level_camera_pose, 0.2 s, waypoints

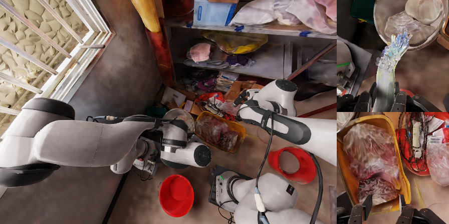R 352 768 237, -8 100 -2, 71 7 70, 49. L -55 740 23, -29 95 9, 96 29 7, 33. Camera 1346, -16 92 36, 99 17 0
R588692309492600498571507570049 L486685256471595509596529507033

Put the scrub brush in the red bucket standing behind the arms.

R588692309492600498571507570050 L498702230474596512597525504000
